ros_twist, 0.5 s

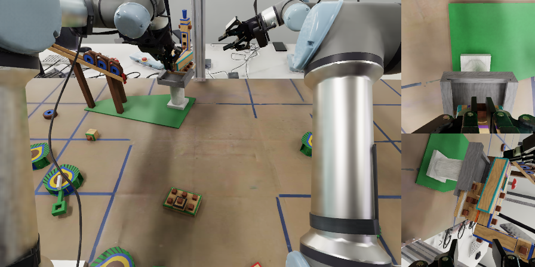R 860 -107 250, 9 87 -49, -17 50 85, 43. L 727 102 213, 30 -9 -95, 27 96 0, 13. Camera -67 -31 587, 74 2 -67, 2 -100 -1

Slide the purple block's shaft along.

right_twist: {linear: {x: 0.000, y: 0.000, z: 0.000}, angular: {x: 0.00, y: 0.00, z: 0.00}}
right_gripper: {position: 0.044}
left_twist: {linear: {x: -0.001, y: 0.001, z: 0.000}, angular: {x: 0.00, y: 0.00, z: 0.00}}
left_gripper: {position: 0.000}
